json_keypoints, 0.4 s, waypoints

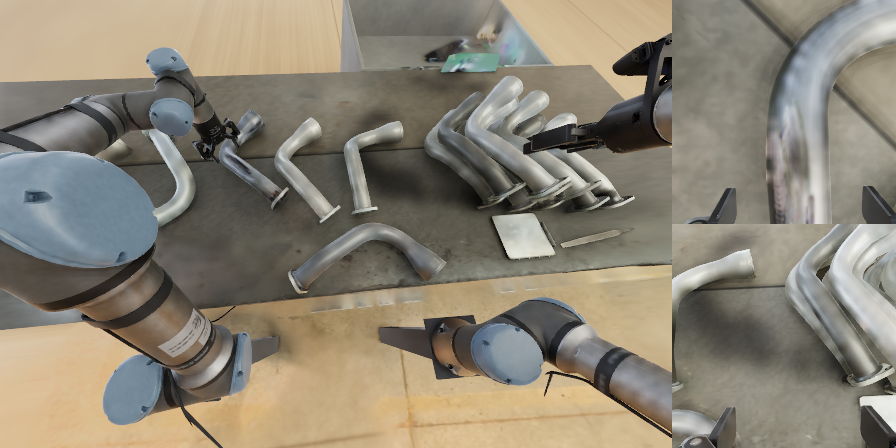R 372 -455 426, 49 -2 -87, -2 -100 1, 88. L 664 328 131, 3 -3 -100, 71 -70 5, 88. Camera 81 -3 749, 42 -6 -91, -7 -100 3
{"right": {"points": [313.2, -451.9, 530.2, 373.0, -400.9, 424.8, 370.6, -508.4, 426.3]}, "left": {"points": [660.4, 331.8, 251.1, 702.6, 290.0, 133.8, 626.3, 365.7, 128.7]}}

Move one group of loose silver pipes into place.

{"left": {"points": [664.9, 330.0, 192.8, 707.1, 288.2, 75.4, 630.6, 363.8, 70.4]}}
